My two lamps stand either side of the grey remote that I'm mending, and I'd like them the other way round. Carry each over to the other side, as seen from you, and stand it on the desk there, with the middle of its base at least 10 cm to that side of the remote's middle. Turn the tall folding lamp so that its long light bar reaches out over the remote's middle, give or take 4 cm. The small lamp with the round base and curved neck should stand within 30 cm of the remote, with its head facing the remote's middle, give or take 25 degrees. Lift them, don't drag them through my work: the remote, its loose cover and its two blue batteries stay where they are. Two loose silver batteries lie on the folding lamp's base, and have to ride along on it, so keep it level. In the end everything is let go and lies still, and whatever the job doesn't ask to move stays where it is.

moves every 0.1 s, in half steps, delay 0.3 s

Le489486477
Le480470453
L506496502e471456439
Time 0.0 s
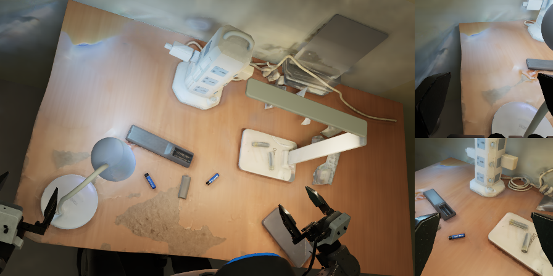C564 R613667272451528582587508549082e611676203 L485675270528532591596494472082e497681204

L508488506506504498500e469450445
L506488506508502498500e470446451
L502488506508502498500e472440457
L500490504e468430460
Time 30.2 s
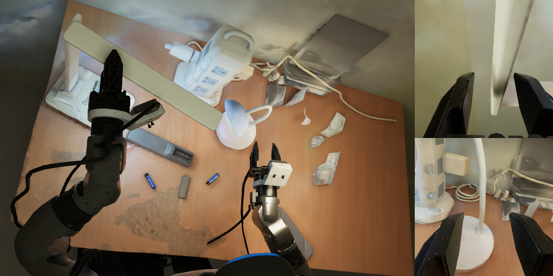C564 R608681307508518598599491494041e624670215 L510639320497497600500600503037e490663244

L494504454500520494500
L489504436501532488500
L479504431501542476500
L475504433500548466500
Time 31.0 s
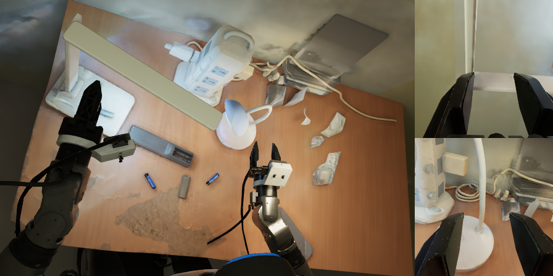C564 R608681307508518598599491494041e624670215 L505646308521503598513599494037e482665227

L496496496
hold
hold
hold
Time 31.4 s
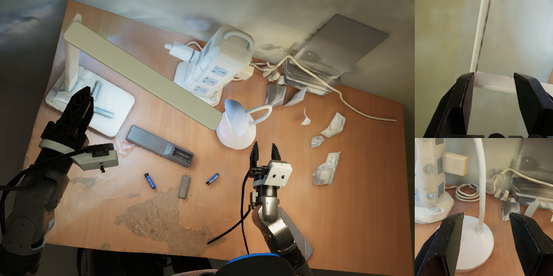C564 R608681307508518598599491494041e624670215 L503645305531499595521598495037e481666222

hold
hold
hold
hold
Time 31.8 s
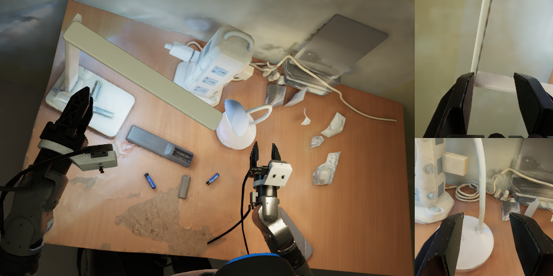C564 R608681307508518598599491494041e624670215 L503645305531499595521598494037e481665222

hold
hold
hold
hold
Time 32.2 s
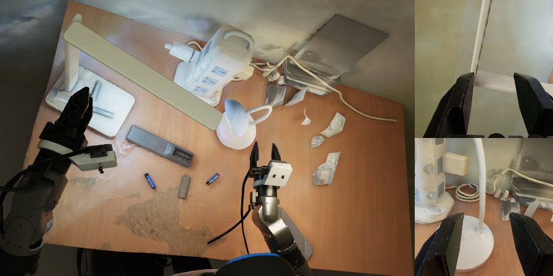C564 R608681307508518598599491494041e624670215 L502645305531499595521598494037e481665222

hold
hold
hold
hold
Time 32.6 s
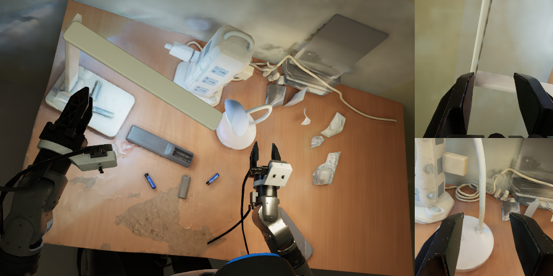C564 R608681307508518598599491494041e624670215 L502645305531499595521598494037e481665222

hold
hold
hold
hold
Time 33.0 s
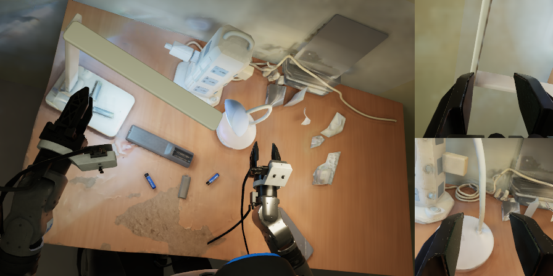C564 R608681307508518598599491494041e624670215 L502645305531499595521598494037e481665222

done
